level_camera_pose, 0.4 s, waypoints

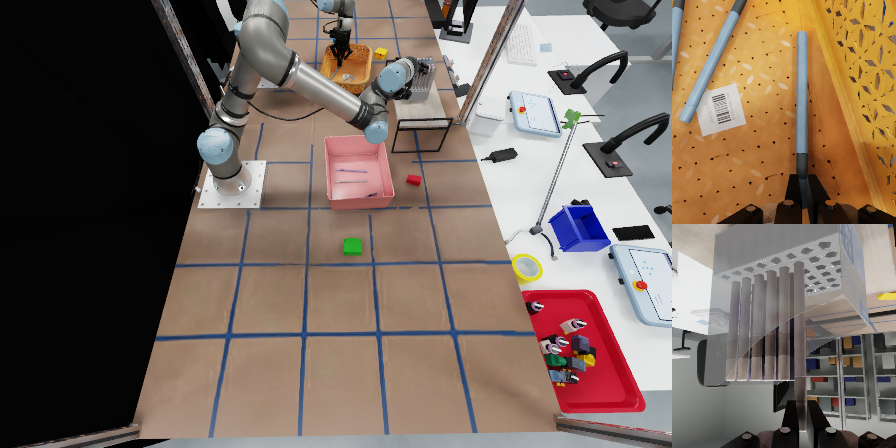R 305 665 1086, 45 34 83, -88 0 47, 9. L 14 959 1549, -13 94 -32, -92 0 38, 7. Camera 979, -1 87 49, 100 1 0
R576666522545534583412500547009 L503740637487594468408500538007

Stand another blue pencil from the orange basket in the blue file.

R574664518545533583412500548018 L503735637487594468408500538000
